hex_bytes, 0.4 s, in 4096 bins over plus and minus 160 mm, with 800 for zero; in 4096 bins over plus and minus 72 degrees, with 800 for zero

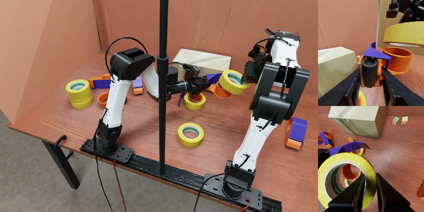R 367 484 696, -21 86 46, 97 26 -4, 22. L 218 546 770, 97 -2 24, 24 0 -97, 40. Camera 733, 0 67 74, 100 0 0

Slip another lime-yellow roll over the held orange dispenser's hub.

8037FD80B7FF7F9800FFF800800800800800800FFF
